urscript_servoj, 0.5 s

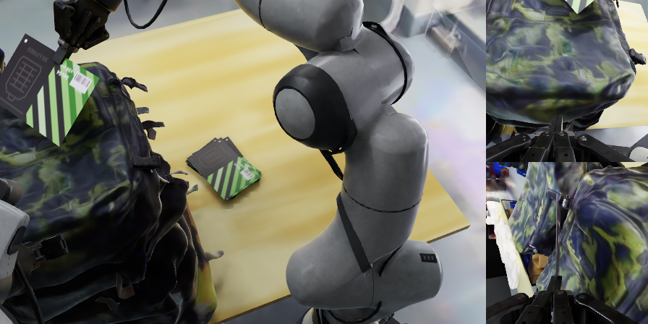R joints -43 16 38 -82 47 86 -11, 606 -130 676, -4 84 -55, 6 -55 -84, 2. L joints -19 -59 4 -149 -16 119 13, 336 98 624, 37 -42 -83, -49 -85 21, 0. Camera -77 119 1252, 41 -43 -81, -72 -69 0
servoj([-0.7418, 0.2756, 0.6679, -1.4311, 0.8149, 1.4984, -0.1876]) # right
rq_move(250) # right
servoj([-0.3388, -1.0276, 0.0689, -2.6042, -0.2734, 2.0757, 0.2310]) # left
rq_move(255) # left

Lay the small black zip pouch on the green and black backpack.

servoj([-0.7727, 0.2007, 0.6662, -1.5277, 0.8702, 1.5473, -0.2052]) # right
rq_move(255) # right
